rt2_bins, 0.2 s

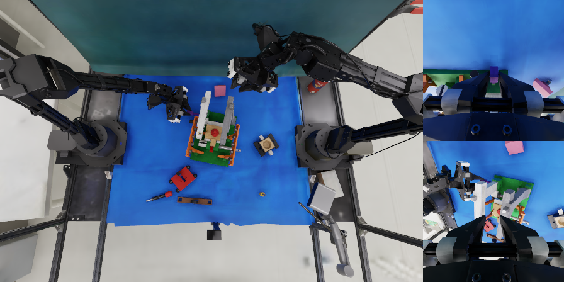R 135 -73 284, 1 43 -90, -6 -90 -43, 25. L 144 107 39, -10 -49 -86, 98 -18 -1, 13. Camera -147 15 801, 21 -2 -98, 2 -100 2

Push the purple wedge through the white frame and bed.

0 128 128 128 128 128 128 157 127 127 128 128 128 128 255
